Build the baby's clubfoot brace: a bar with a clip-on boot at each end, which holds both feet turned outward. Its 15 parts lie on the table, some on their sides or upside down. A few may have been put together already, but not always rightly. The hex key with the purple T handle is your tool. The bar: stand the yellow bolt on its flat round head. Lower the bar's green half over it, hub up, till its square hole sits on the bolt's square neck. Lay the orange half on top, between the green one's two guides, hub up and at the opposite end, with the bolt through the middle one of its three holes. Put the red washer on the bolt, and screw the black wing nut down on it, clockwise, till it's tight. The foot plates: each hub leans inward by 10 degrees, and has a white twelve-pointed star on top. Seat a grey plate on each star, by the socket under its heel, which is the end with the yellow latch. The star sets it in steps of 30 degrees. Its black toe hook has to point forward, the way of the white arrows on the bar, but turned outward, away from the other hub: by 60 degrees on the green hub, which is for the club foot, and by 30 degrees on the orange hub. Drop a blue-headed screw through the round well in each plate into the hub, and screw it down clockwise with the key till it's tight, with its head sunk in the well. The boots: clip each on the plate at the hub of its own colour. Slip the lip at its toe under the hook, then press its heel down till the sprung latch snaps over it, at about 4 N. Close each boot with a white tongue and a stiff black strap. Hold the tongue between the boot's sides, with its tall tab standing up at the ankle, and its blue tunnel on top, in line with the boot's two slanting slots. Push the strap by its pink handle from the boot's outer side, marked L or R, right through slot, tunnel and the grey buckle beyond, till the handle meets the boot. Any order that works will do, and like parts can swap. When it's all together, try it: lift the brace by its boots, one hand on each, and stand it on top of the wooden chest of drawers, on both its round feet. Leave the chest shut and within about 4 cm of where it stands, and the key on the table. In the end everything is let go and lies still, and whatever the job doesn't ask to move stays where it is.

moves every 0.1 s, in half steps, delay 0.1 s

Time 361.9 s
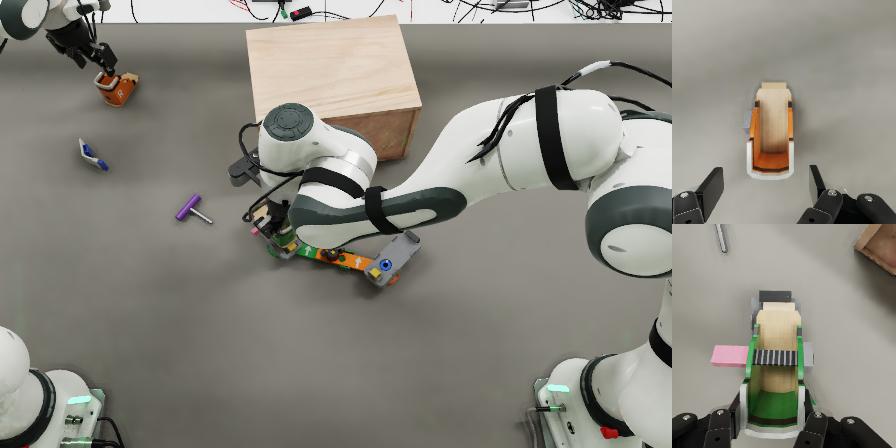C567 R476733341491600498570508571049e587620306 L360734440503600506595500468074e343633321

R496498500
R496498500
R496498500
R496498500
R496500502
R496500502
R496500502
R496500500498498498490
hold
R496500498496496496490
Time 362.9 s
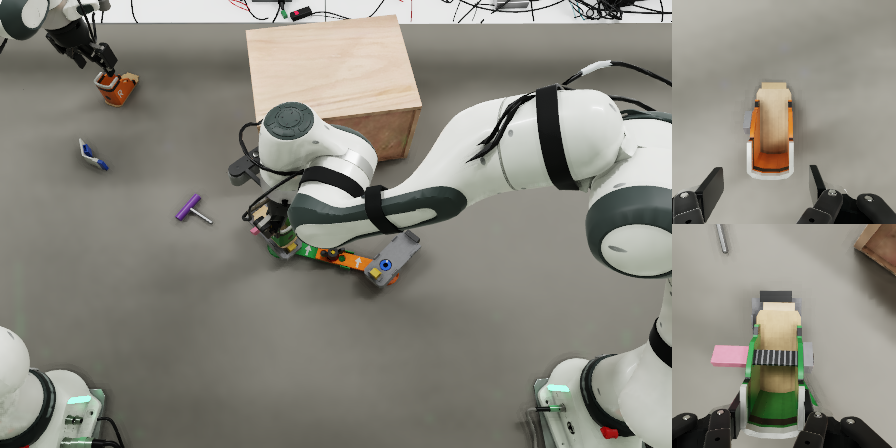C567 R476732341491600497570508571049e587620306 L360734440503600506595500468074e343633321

R496502498496496496490
R494506496496496496490
R492510496496496496490
R492514496496496498490
R490514498496496498490
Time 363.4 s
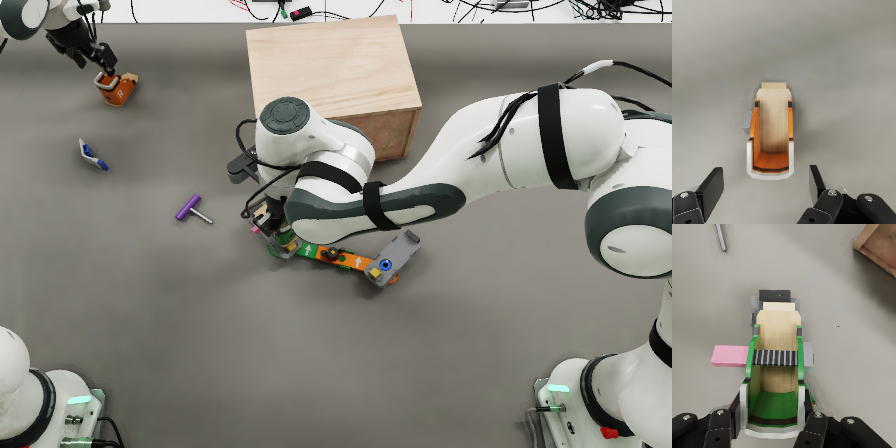C567 R476731341493600496569508572049e586620306 L360734440503600506595500468074e343633321

R492512500
R494508502
R496504502
R498502504
R498500504
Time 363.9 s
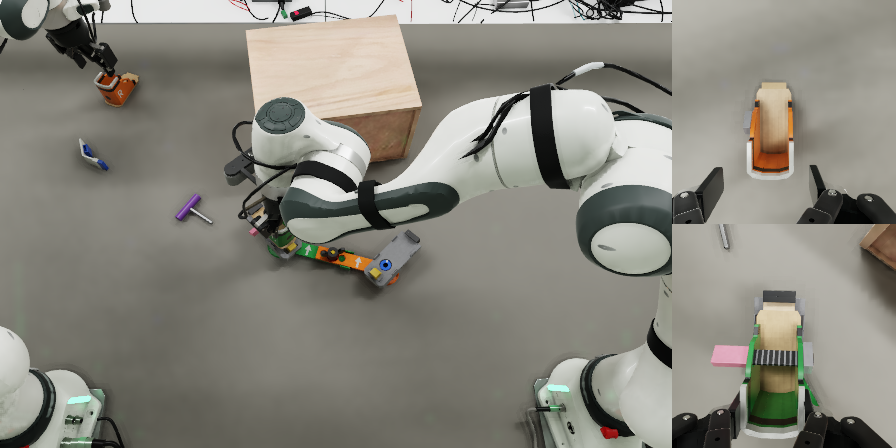C567 R475733341493600495569508572049e585622307 L360734440503600506595500468074e343633321

R498502504
R496502504
R496502504
R496502504
R496502504
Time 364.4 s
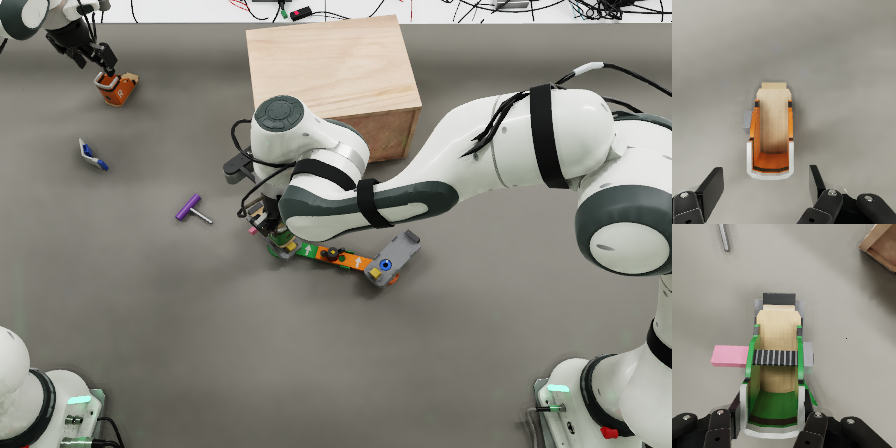C567 R474732341493600495569508572049e585622307 L360734440503600506595500468074e343633321

R496502504
R496502506
R496502504
R496502504
R498502504
